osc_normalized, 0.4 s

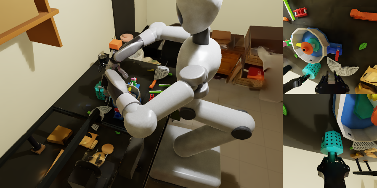R 608 5 105, 43 26 -86, -52 85 0, 22. L 490 163 119, 28 -24 -93, -9 96 -27, 22. Camera 44 879 976, 21 -69 -69, -96 -29 0

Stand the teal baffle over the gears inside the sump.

[-0.005, -0.004, 0.219, -0.002, -0.003, 0.004, 1.00, 0.000, 0.000, 0.000, 0.000, 0.000, 0.000, 0.32]
